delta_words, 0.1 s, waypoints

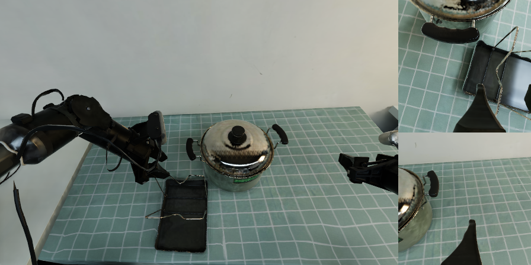R 343 348 215, 6 58 82, 100 -1 -6, 70. L -112 390 238, 48 88 6, 22 -5 -97, 46. Camera 573, -4 75 66, 100 5 0

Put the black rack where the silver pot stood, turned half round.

R right 1 tipaway 0 open 1 L right 4 down 2 near 5 tipaway 1 cw 8 tipright 4 close 1
